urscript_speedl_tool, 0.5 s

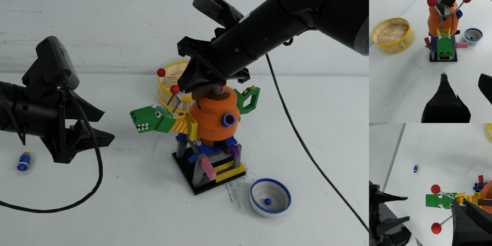R 7 253 381, -65 72 24, 75 56 36, 10. L -127 280 299, 63 65 43, 47 12 -87, 50. Camera 515, 1 67 74, 100 -1 0

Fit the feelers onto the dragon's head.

speedl(in_tool([-0.001, 0.000, 0.000, 0.00, 0.00, 0.00]), a=5) # right
rq_move(255) # right
speedl(in_tool([0.000, 0.000, 0.000, 0.00, 0.00, 0.00]), a=5) # left
rq_move(127) # left
